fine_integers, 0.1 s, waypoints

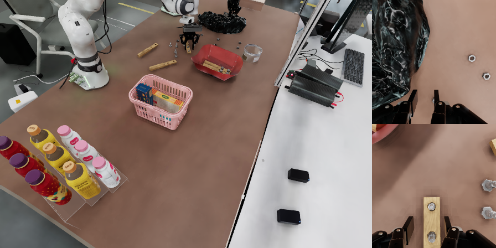R 339 47 25, 12 -17 -98, -81 -59 1, 50. L 510 385 161, 0 0 -100, 80 -60 0, 29. Camera 847 -1137 852, -22 55 -80, 89 45 6
33873,4749,2507,27020,-13643,2790,5027,51014,38460,16102,-28070,-14079,-90,2947

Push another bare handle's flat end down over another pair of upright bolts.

32973,-170,8507,29238,-8215,1921,5044,50980,38438,16110,-28073,-14119,-22,3008
